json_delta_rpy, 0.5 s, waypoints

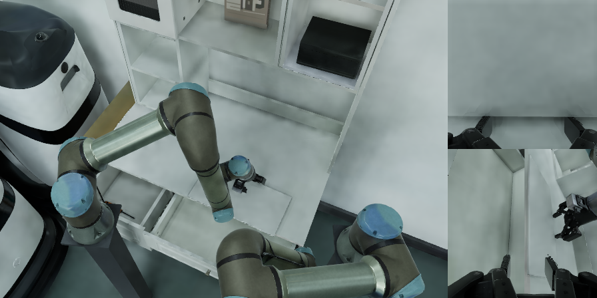R 25 -155 63, 85 23 -47, 51 -17 84, 45. L 392 -80 4, 41 -16 -90, 36 93 0, 88. Camera -522 -57 1482, 58 6 -81, 10 -99 0

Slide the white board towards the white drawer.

{"right": {"position": {"x": 0.0, "y": 0.1, "z": 0.0}, "rotation": {"roll": 0.1, "pitch": -0.2, "yaw": 0.2}, "grip": 0.53}, "left": {"position": {"x": -25.8, "y": 11.1, "z": -0.5}, "rotation": {"roll": 0.2, "pitch": 0.0, "yaw": -1.3}}}
